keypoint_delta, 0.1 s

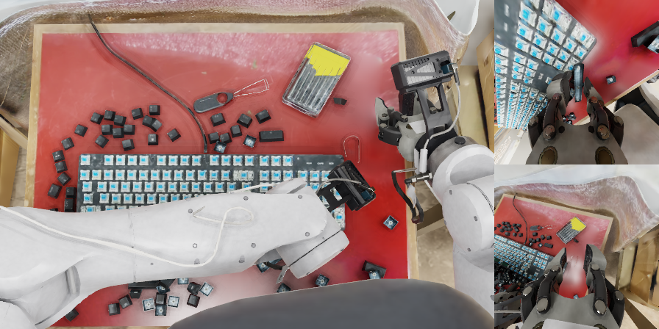R 203 829 283, -32 61 73, 94 13 31, 33. L 87 966 106, 10 99 7, 57 0 -82, 21. Camera 1005, 0 97 22, 100 0 0

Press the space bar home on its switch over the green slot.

R500500500504501501496500499 L500506500502499495497499503
